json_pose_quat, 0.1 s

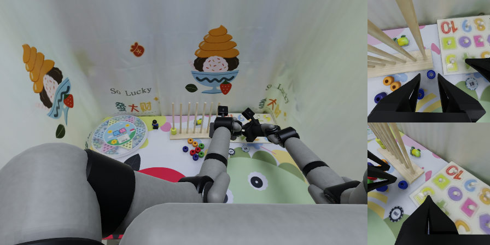R 606 -209 58, 53 56 -64, 72 -69 -1, 0. L 579 -103 75, 57 -6 -82, -11 -99 0, 39. Base. Camera 64 58 682, 69 1 -72, 1 -100 0
{"right": {"position": [0.606, -0.209, 0.058], "rotation": [0.172, -0.833, -0.354, -0.389], "gripper": 0.000}, "left": {"position": [0.579, -0.103, 0.075], "rotation": [0.015, 0.952, -0.053, 0.301], "gripper": 0.039}, "base": [0.000, 0.000, 0.000]}

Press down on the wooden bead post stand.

{"right": {"position": [0.606, -0.214, 0.057], "rotation": [0.175, -0.834, -0.353, -0.386]}, "left": {"position": [0.579, -0.111, 0.067], "rotation": [0.018, 0.953, -0.044, 0.299], "gripper": 0.040}}
